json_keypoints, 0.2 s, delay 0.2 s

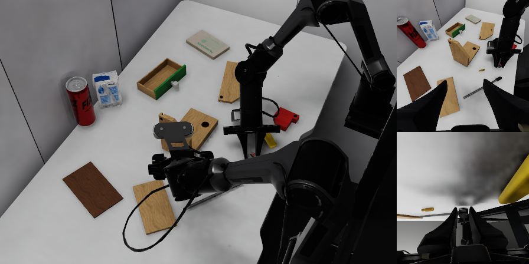R 216 -3 19, -33 57 -75, -86 -50 0, 20. L 313 184 161, 37 -61 -70, -85 -52 1, 74. Camera -14 731 1023, 30 -57 -77, -89 -46 0
{"right": {"points": [255.1, -71.8, 109.7, 233.0, 6.6, 19.4, 198.5, -13.4, 19.2]}, "left": {"points": [269.0, 257.3, 245.9, 272.5, 159.8, 161.6, 353.2, 208.8, 161.1]}}

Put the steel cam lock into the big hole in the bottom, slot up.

{"right": {"points": [255.3, -71.2, 105.7, 231.5, 5.9, 15.3, 202.4, -10.9, 14.9]}, "left": {"points": [269.0, 257.4, 245.8, 272.1, 159.9, 161.4, 353.3, 209.0, 161.0]}}
